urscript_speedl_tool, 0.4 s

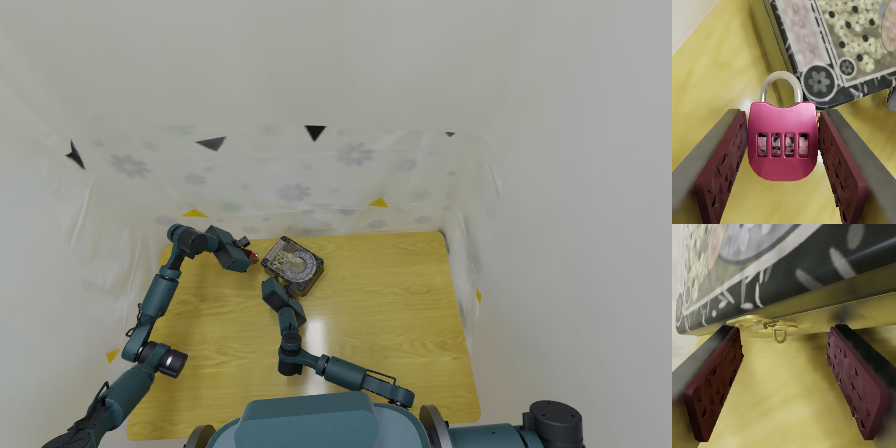R -185 1118 399, -25 61 76, 57 72 -39, 38. L -275 1068 472, 46 87 16, 59 -17 -79, 31. Camera 1166, 0 88 48, 100 1 0

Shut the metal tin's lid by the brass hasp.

speedl(in_tool([0.000, -0.004, -0.001, 0.02, 0.02, -0.03]), a=5) # right
rq_move(160) # right
speedl(in_tool([0.000, 0.000, 0.000, 0.00, 0.00, 0.00]), a=5) # left
rq_move(195) # left
